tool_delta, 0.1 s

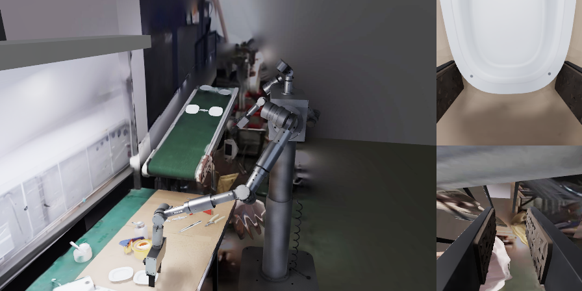R 101 710 2232, -64 76 12, 17 -1 99, 24. L -277 1034 1155, -12 99 1, 13 0 99, 78. Camera 1053, 0 34 94, 100 0 0

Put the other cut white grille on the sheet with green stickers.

R502501489500507500499 L496501489500500500501
